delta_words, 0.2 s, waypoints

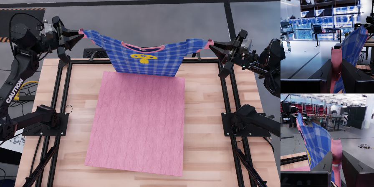R 241 607 452, -87 -2 49, 49 -6 87, 11. L -239 609 515, 96 -6 27, 28 5 -96, 12. Camera 1043, -2 91 41, 100 3 0

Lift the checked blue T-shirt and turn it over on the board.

R left 2 down 3 near 15 tipaway 2 ccw 1 tipright 1 close 11 L left 1 down 3 near 15 tipaway 2 cw 1 close 12
